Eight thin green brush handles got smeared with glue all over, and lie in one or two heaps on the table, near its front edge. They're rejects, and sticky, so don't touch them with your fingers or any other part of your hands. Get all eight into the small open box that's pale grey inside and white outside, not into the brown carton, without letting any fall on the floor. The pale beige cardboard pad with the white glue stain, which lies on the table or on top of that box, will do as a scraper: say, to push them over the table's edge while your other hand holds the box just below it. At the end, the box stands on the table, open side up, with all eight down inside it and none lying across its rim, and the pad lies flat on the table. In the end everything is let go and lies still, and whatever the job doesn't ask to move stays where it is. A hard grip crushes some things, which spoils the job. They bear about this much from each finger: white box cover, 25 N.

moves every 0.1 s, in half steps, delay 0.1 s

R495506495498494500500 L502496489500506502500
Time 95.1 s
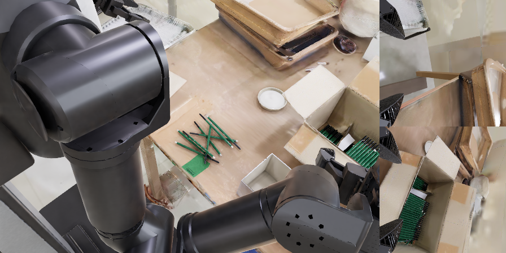C555 R583646336533558574591499459093e485639293 L464684496569561539548501412093e382641397

R492512489496488499500 L504492479501514506500
R480528471492474499500e501478429 L508482454504530513500e437480536
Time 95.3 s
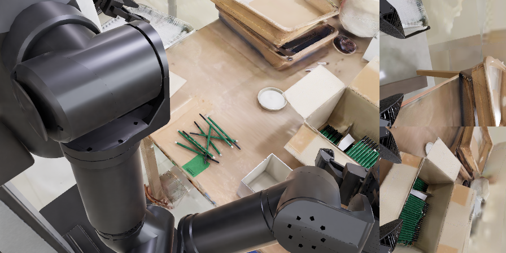C555 R582646336531559575593499462093e485638291 L465683495570562536546501411093e380640397

R472540460488462500500e507466403 L512476433507544517500e420470549
R469554443482458499500 L512472419510552521500
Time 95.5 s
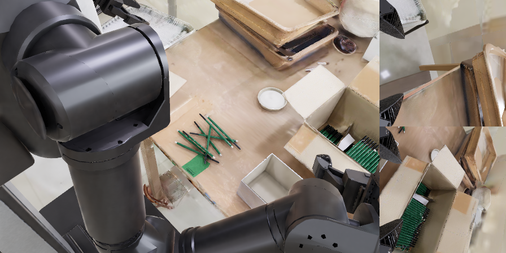C555 R580648334523560576596497474093e486636284 L466681489571564529535504406093e375638401

R464556446482454501500 L514472412508554523500
R466554445484454501500e526450422 L515472414508556523500
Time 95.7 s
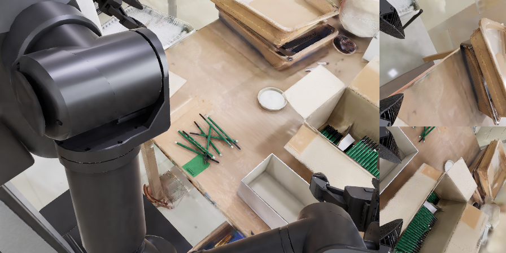C555 R576653329511565575599494491093e487632276 L467678480570569517516508402093e368635407

R468552449484452499500e532442421 L515472414508556523500
R464560446482452501500 L515478416510554523500
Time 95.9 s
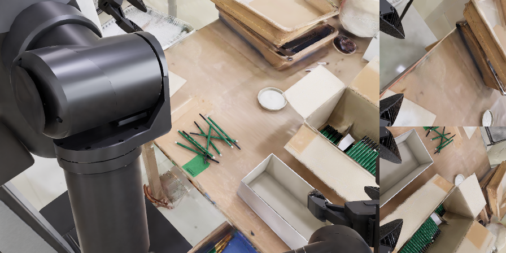C555 R573658324499569573599493509093e490628269 L468676471567574505495511401093e363631414

R462560450482452503500 L517482414510556521500
R467558453484454501500e547448459 L516492410508556521500
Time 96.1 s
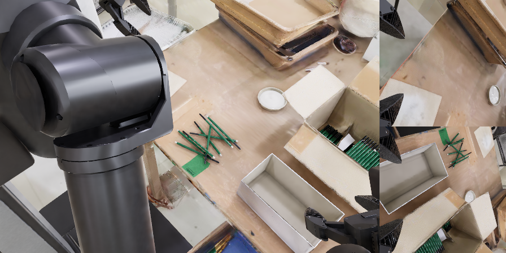C555 R569664319486573567596493527093e494623263 L470674463561579495475513404093e361626422

R469556455484452499500e552442460 L516498412508556521500
R467558451482454501500 L517504414508554521500
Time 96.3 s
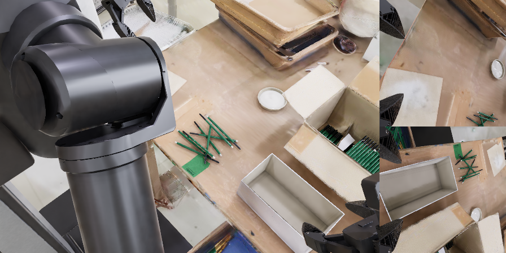C555 R567669315476577560590494544093e499618260 L471673453553584485456512411093e362623429

R468556457484458503500 L514506418508550519500
R479538473490470502500e539464491 L512504441506536513500
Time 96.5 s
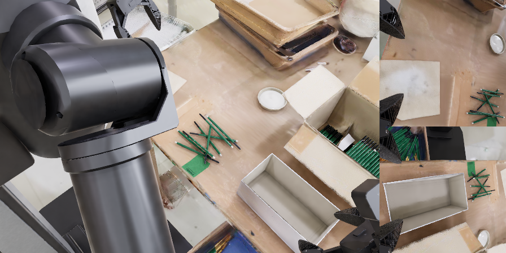C555 R563674310467580550581497559093e504614258 L473674445543588478440510421093e366620435

R489524484494482499500e532460484 L507504462503522508500
R491514485494490501500 L503502483503510504500
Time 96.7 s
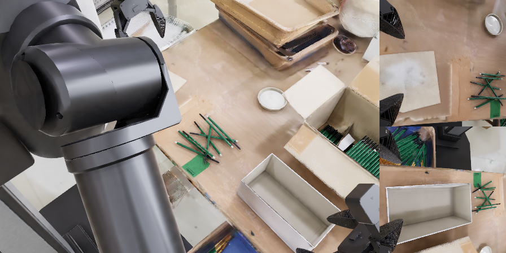C555 R562677308463581545575498566093e508611258 L474674439537590475431509429093e369619439

R492508491
hold
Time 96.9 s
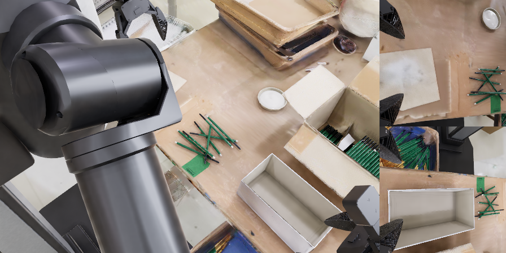C555 R561679307461582542573500568093e509609257 L474674438536590475429509431093e370619439

hold
hold
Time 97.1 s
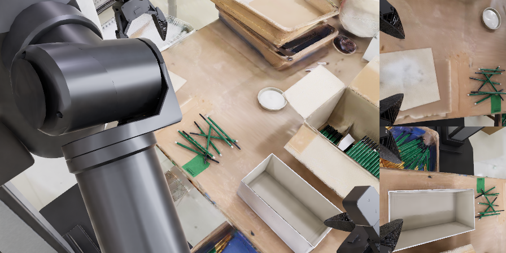C555 R561679307461582542573500568093e509608257 L474674438535590475429509431093e370619440

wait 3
R493500507 L504512501498500502500
R486502515 L508524501496500503500
R477516520500500500486e497480482 L518554501493500507500
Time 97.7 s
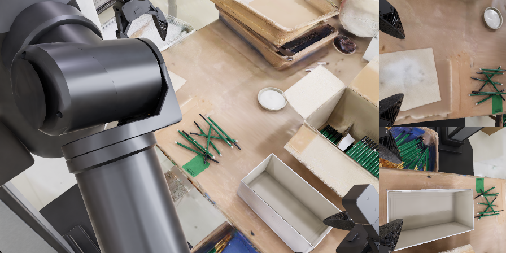C555 R560679308461582542573500568093e509608257 L474676438535590475428508431093e371619440

R474528523500498500486e501476482 L526576499490500510500
R468538516496496501474 L530590499488500510500
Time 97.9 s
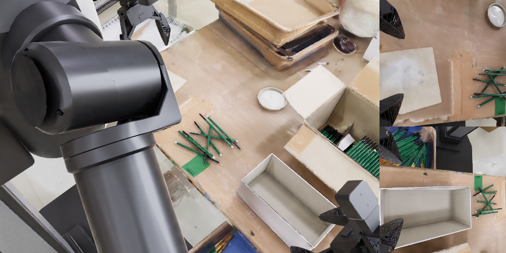C555 R559680311462582543573499568087e508607255 L476681438532591473428504431093e374621439

R473540517498498500480 L533594500488500510500
R484526511500500502465 L522584500491500508500
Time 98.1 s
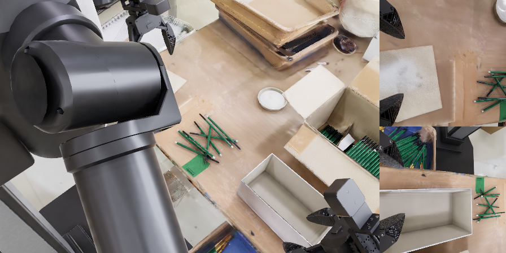C555 R556684312461582541573499569072e508606255 L479691439529591469428499431093e379624438

R493510505500500502473e511482494 L512570498495500505500
R499504504500502500460e512474490 L504548497
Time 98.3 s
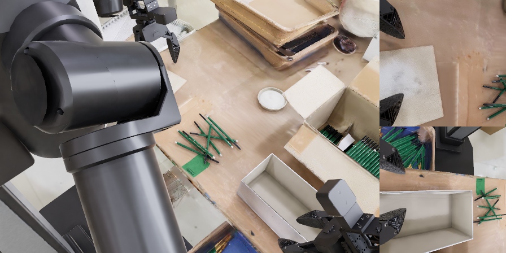C555 R555686314461582542573500569054e508607255 L481698439527591467428496431093e384625437

R495506497498500500472 L504530497
R493506497498500500467 L504516497
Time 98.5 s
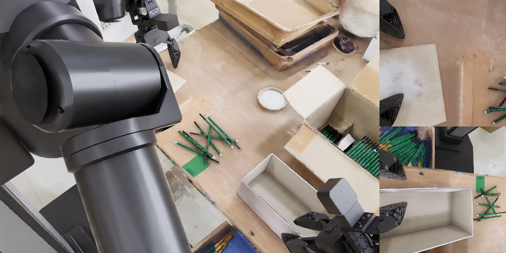C555 R555686314461582542573499568032e510604254 L481703439526591466428495431093e385626436

R498502500500500500479 L501514496
R498500500500500500489 L501510496
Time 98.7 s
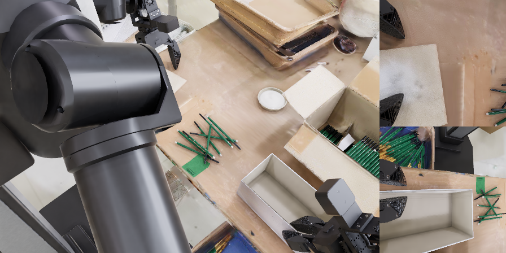C555 R554687314461582542573500569012e510604254 L482704439526591466428495431093e386627436

L501510496
Re508488497 L499508496
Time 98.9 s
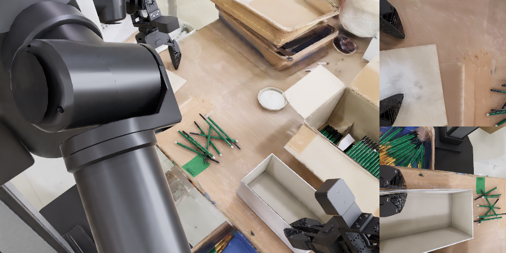C555 R554687314461582542573500569005e510604254 L482704439526591466428495431093e386627436

Re508488497 L497508496
L497508494
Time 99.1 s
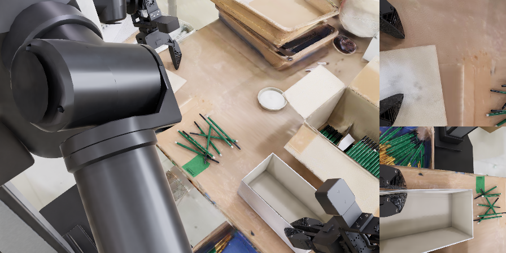C555 R554686314461582542573499568005e510603254 L482704439526590466428495431093e386627436

L497508494
L497508494
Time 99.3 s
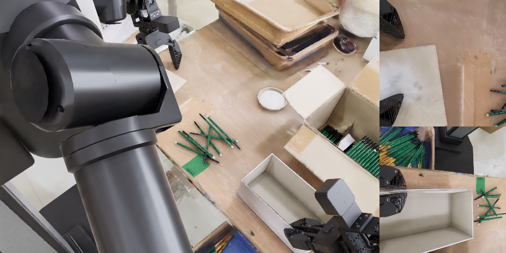C555 R554687314461582542573500569004e510603253 L482704439526590466428495431093e386627436

L497508494
L497508496
L497508496
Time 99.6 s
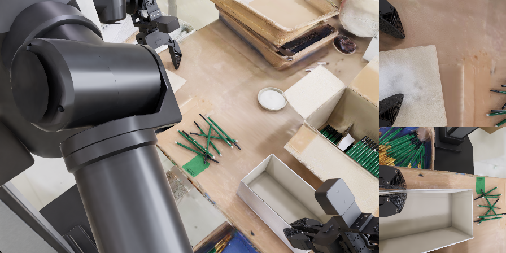C555 R554687314461582542573500569004e510603253 L482704439526590466428495431093e386627436

L497508494
L497508494
L497508494
L497508494
L497508494
R498490498 L497506494
R497482494 L497504494
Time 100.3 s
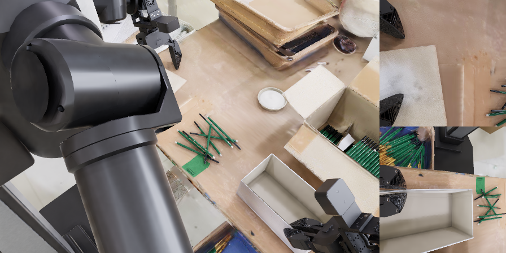C555 R554686314461582542573500568004e510602253 L482704439526590466428495431093e386627436

R488462490 L490502490
R477446486 L483502483
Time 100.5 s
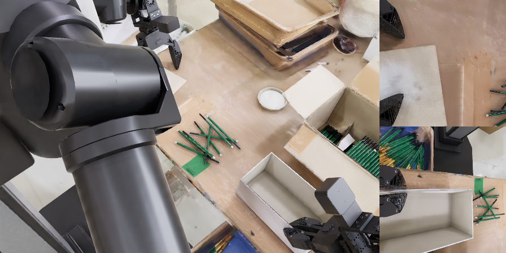C555 R553684313461582542573500568004e509601252 L482704439526590466428495431093e386627436

R443458486 L471502473
R414478485 L466502468
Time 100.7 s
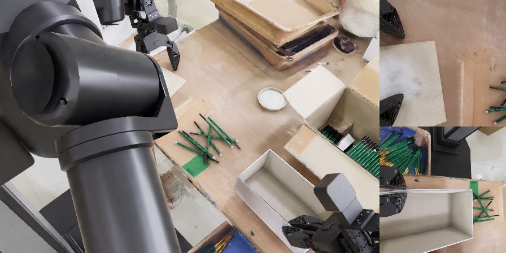C555 R550679312461582542573500569004e505599248 L480704437526590466428495431093e384627435

R394490485e407482458 L458502461
R390492488e404478463 L453502456
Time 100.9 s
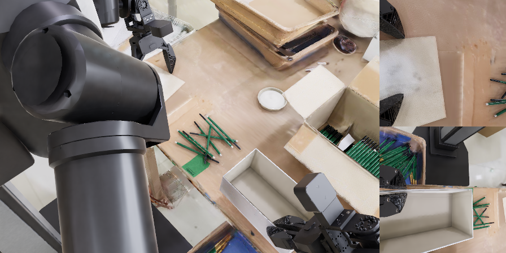C555 R540677311461582542573500568004e496598244 L477704434526590466428495431093e380627434

R386496490 L451502454
R389496494 L451502452
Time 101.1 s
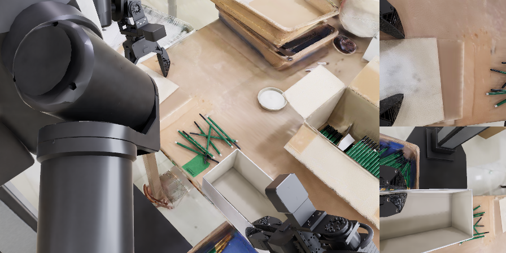C555 R529677310461582542573500569004e487596241 L472704429526590466428495431093e375626433

R393498505500502500500 L458500459
R395502515 L463498466
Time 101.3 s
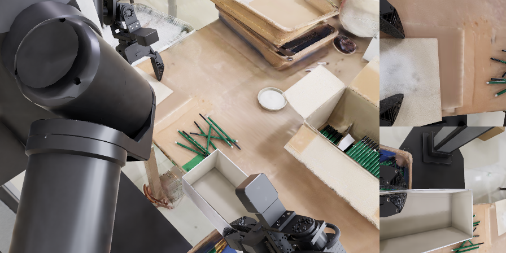C555 R518676310461582542573500568004e477595239 L468704425526590466428495431093e371626431

R395504527 L479470484
R397506537 L491442496502500498500
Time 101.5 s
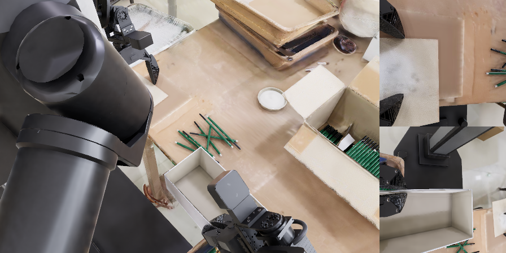C555 R508677312462582542574499568004e469593239 L464703422525590466428494431093e368625430

R399508549500502502500 L477438494516500477490
R401510559e434504516 L450448483529502460490
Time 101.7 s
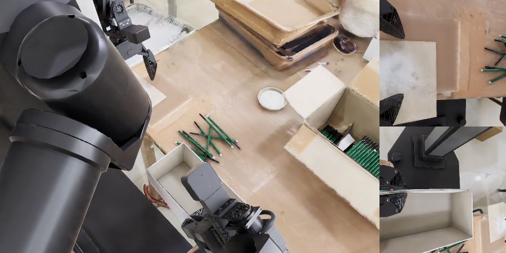C555 R498678316462583542574500567004e462592239 L464697422530590469428500431092e363622430

R408510562e442510519 L417468466533504457479
R446504540 L438480473521504472483
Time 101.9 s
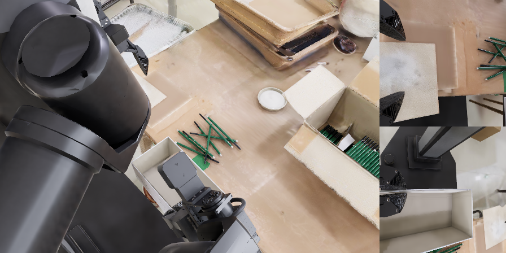C555 R488679322462583542574500567004e456592241 L460692421545587480429520432085e350614427

R448504538 L432490472520504474489
R467506522 L457486486519502472500
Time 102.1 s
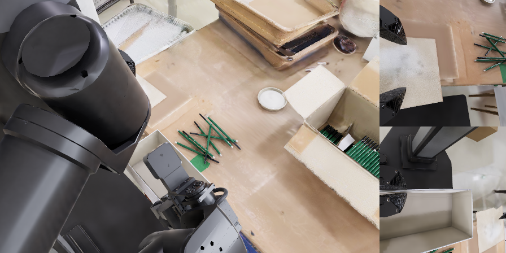C555 R483680326462582542574500567004e453593242 L454689419554583486432534435073e340604425

R467498522 L427492467523506469480
R477504516 L422480472536504451481
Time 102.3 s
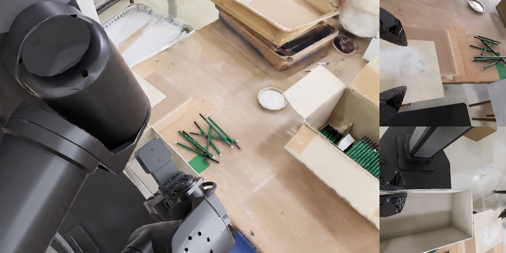C555 R479680328462582542574500567004e451593243 L450687417564576493436548440069e334594424

R482502513 L402514455534504455485
R493500505 L409540458534500461494
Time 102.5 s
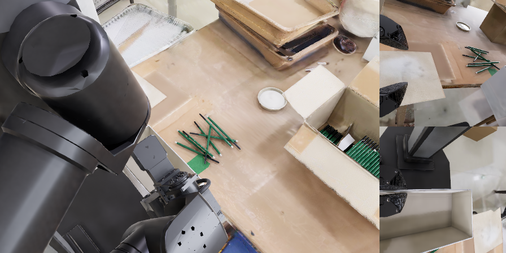C555 R477681330462582542574500567004e450593243 L444684415579562502448569450055e329587421

Re509492494 L434562461528496466500
Re509490492 L453578466525494471500
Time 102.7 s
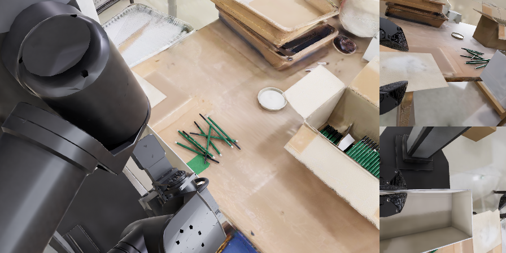C555 R477681330462582543574500567004e450593243 L436687411587548509459582460053e327588414

L472566479517496481500
L483546485508496488500
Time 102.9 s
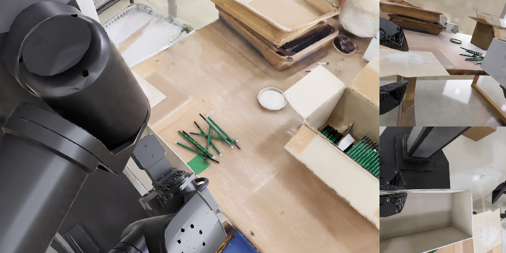C555 R477681330462582542574500567004e451592243 L433694408591538514468589466053e328596406

L493520497505498495500
L497510496
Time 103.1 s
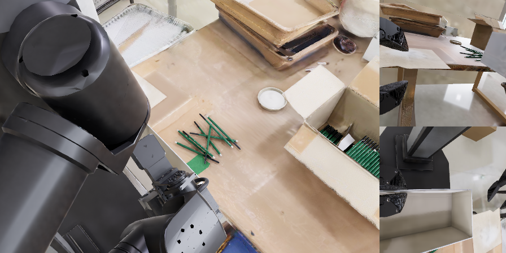C555 R477681330462582542574500567004e451592243 L431697407593535515471591469053e329600403

hold
hold
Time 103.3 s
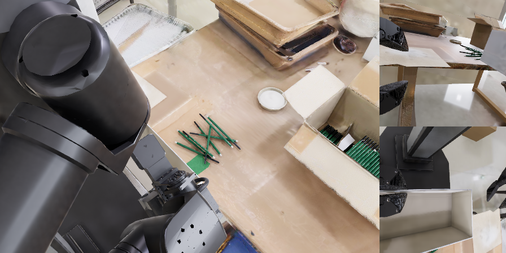C555 R477681330462582542574500567004e451592243 L431698407593535515471591469053e329600402

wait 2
R500510500 L509506502
R500522500 L517510505
R502550498 L541512511
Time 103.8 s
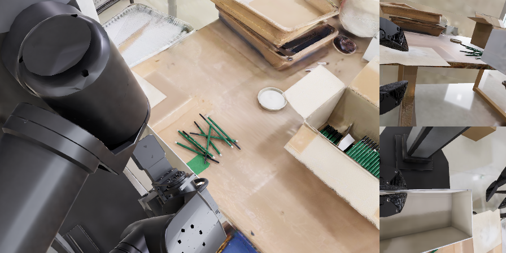C555 R477682330462582543574500567004e452593243 L432699407592535516471591469053e330601402

R502568500 L556514516
R500582500 L565506521
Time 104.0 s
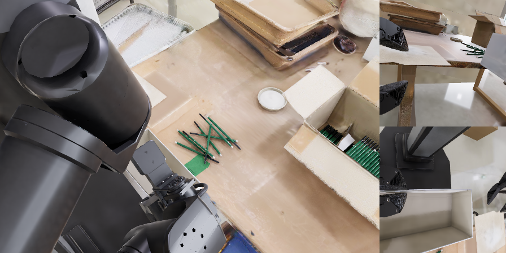C555 R477687330462582543574500567004e453595243 L436701408592535516471590469053e331604401

R500586502 L563502523
R500588500 L546480516500500498485
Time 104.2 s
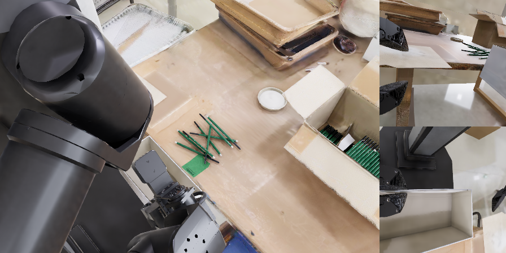C555 R477696330462582543574500567004e455599244 L443702410592536516470590469053e333607401

R502588500 L530458511500500498485
R502590500 L514448508500500498469
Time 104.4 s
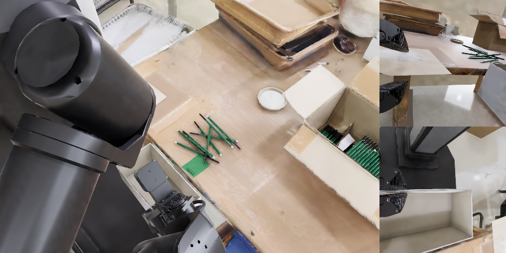C555 R477704330462582543574500567004e458604246 L447699411592535516471590469046e334608402

R502588502 L507446507500500498476
R510564510 L505454505500500500466
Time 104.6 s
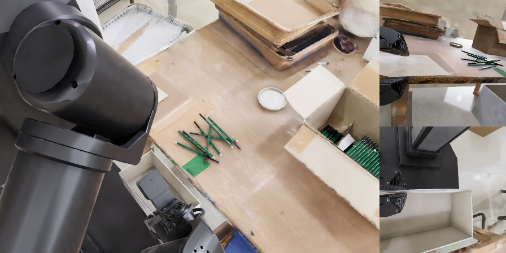C555 R477715330462582543574500567004e461609249 L448693412592535516471591469024e332605403

R520540519 L505458505500500500476
R529518527 L503466506500500500487
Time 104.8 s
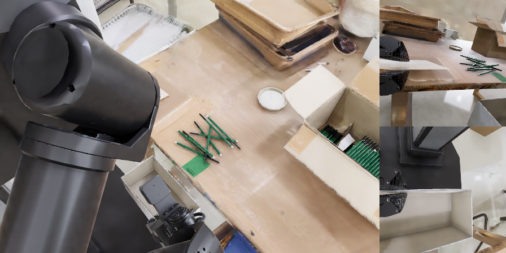C555 R478719331461582542574500567004e462612251 L449690413592535516471591469009e331603404

R532506529 L501476504
R525500524 L532456496490502510500
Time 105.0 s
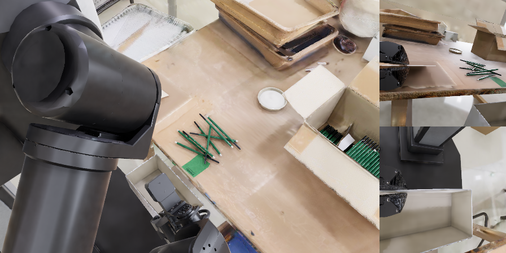C555 R480720334461582542574500567004e464615253 L449687413592535516471591469002e330601405

R517500515 L565430490479502518500
R507502507 L589406484473502521500
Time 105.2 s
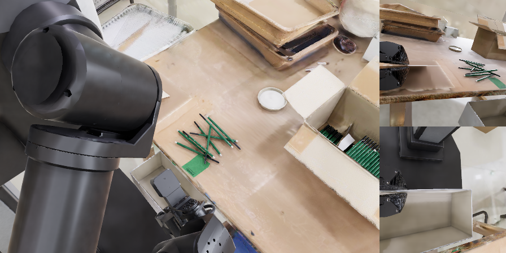C555 R482720336462582543574500567004e465616254 L453683413590542513465587464002e329599406

R504502501 L596400482473504521499
L607402484473504519499
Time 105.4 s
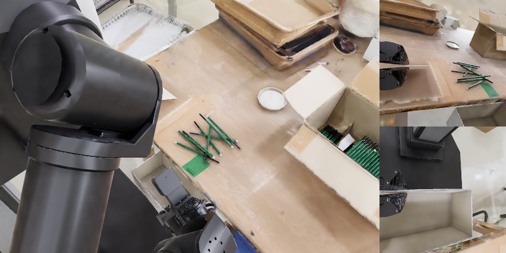C555 R483720336462582543574500567004e466617254 L460676411585552508456578456002e330600407

L612412481471502521499
L622426476471502521499
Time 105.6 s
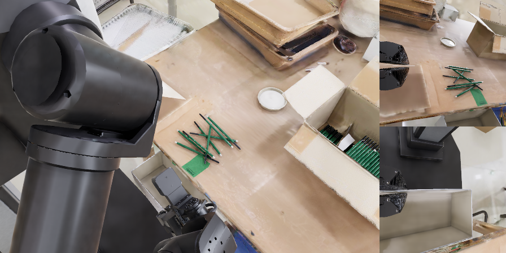C555 R483720336462582543574500567004e466617254 L470669409578562501447568449002e336609407

L633436472471502520499
L643450468469504520499
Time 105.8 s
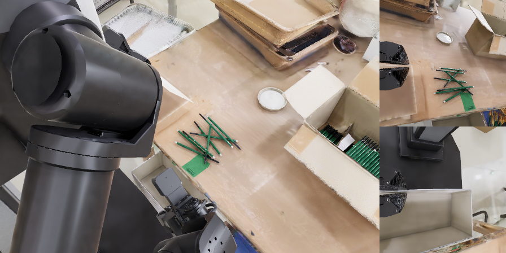C555 R483721336462582543574500567004e466617254 L480664407571570493440555442002e350624405

L644462465469504522499
L643470468472504523499
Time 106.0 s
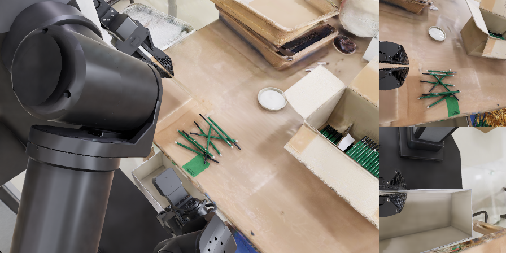C555 R483721336462582542574500567004e466617254 L493661403564575484435542437002e372636405

L640470466472504525499
L635476469472504527499
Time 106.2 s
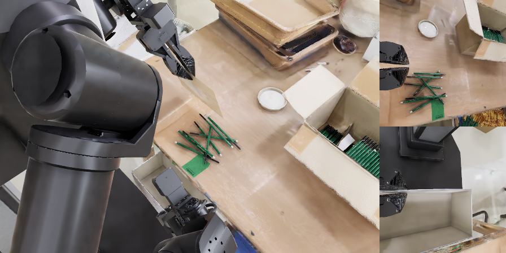C555 R483721336462582542574500567004e466617254 L506659399556579475430528434002e396640407

L633478472472504527499e686444541
L602502479480502522499e629444539
